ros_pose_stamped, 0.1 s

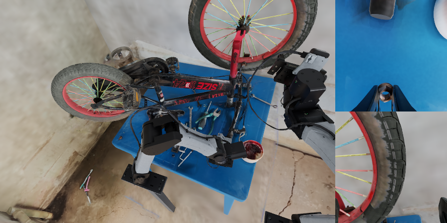R 451 -177 491, 100 2 5, 3 -97 -26, 97. L 208 -11 76, 31 -6 -95, 3 -100 7, 15. Camera -149 -37 960, 50 35 -79, 36 -92 -18
right_pose: {position: {x: 0.4509, y: -0.1769, z: 0.4914}, orientation: {x: -0.684, y: 0.083, z: -0.718, w: 0.101}}
right_gripper: {position: 0.0970}
left_pose: {position: {x: 0.2078, y: -0.0106, z: 0.0760}, orientation: {x: 0.987, y: 0.020, z: 0.156, w: 0.034}}
left_gripper: {position: 0.0149}

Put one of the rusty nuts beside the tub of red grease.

right_pose: {position: {x: 0.4509, y: -0.1769, z: 0.4914}, orientation: {x: -0.683, y: 0.083, z: -0.719, w: 0.102}}
right_gripper: {position: 0.0978}
left_pose: {position: {x: 0.2038, y: -0.0335, z: 0.0567}, orientation: {x: 0.989, y: -0.026, z: 0.144, w: 0.011}}
left_gripper: {position: 0.0000}
